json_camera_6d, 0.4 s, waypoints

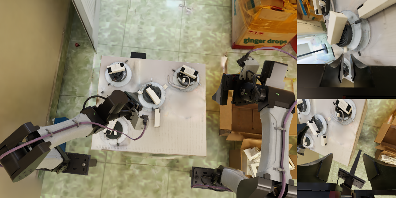R 273 -11 879, -38 -22 90, 92 -5 38, 84. L -51 -7 1003, 67 -21 71, -31 79 53, 18. Camera 1037, 0 -25 -97
{"right": {"position": [0.273, -0.011, 0.879], "rotation": [0.038, -0.975, -0.220, 0.924, -0.050, 0.379], "gripper": 0.084}, "left": {"position": [-0.051, -0.007, 1.003], "rotation": [0.675, 0.571, -0.466, -0.307, 0.793, 0.527], "gripper": 0.018}}

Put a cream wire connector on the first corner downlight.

{"right": {"position": [0.273, -0.011, 0.880], "rotation": [0.036, -0.975, -0.220, 0.925, -0.051, 0.376], "gripper": 0.084}, "left": {"position": [-0.044, -0.014, 1.005], "rotation": [0.695, 0.484, -0.531, -0.216, 0.846, 0.487], "gripper": 0.017}}
